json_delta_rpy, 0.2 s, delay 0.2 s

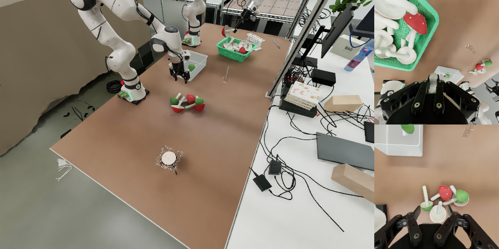R 373 -403 202, 6 9 -99, 100 -2 6, 80. L 500 338 291, -36 -40 -84, 39 -89 25, 20. Camera 851 -1144 874, -31 51 -80, 87 48 -2

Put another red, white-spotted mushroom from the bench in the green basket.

{"right": {"position": {"x": 6.9, "y": -25.4, "z": -11.2}, "rotation": {"roll": 0.4, "pitch": 2.0, "yaw": -3.5}}, "left": {"position": {"x": 12.5, "y": 25.2, "z": -3.3}, "rotation": {"roll": 1.5, "pitch": 1.1, "yaw": 3.9}, "grip": 0.00}}
